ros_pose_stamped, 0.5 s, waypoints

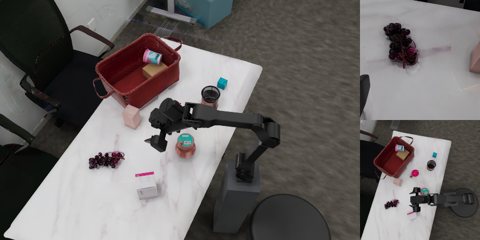R 398 -38 262, 77 -8 -64, -11 -99 0, 86. Camera 229 579 1298, 5 -55 -84, -100 -9 0
pose: {position: {x: 0.3982, y: -0.0379, z: 0.2624}, orientation: {x: 0.904, y: -0.048, z: 0.424, w: 0.024}}
gripper: {position: 0.0860}

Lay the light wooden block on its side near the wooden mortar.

pose: {position: {x: 0.4852, y: -0.1737, z: 0.1474}, orientation: {x: 0.894, y: -0.160, z: 0.411, w: 0.074}}
